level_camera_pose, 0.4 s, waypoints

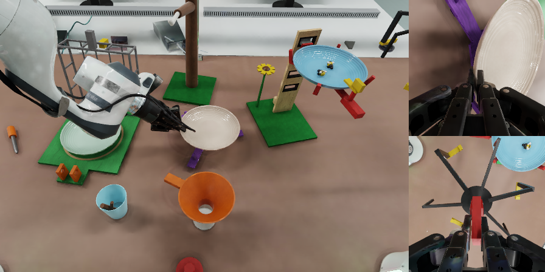R 552 146 544, 0 100 0, -37 0 93, 11. L -55 646 579, 68 72 9, 72 -69 4, 3. Camera 728, 2 76 65, 100 -3 0
R638537386500600500463500593011 L486662395568572509572431504003

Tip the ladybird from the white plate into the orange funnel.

R638537386500600500463500593000 L483662396567573512573432508000
